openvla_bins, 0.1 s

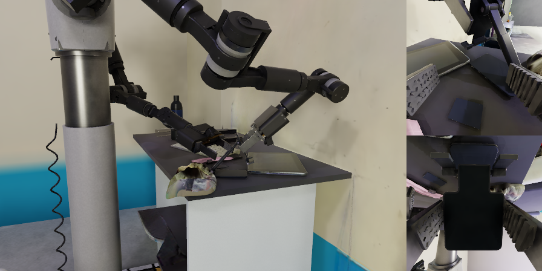R 118 27 969, -73 66 16, -5 18 -98, 64. L 60 51 1052, 71 45 -54, -67 19 -72, 80. Camera 301, 0 -98 -18

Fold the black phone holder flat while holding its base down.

128 128 129 128 128 128 144 128 128 128 128 128 128 255
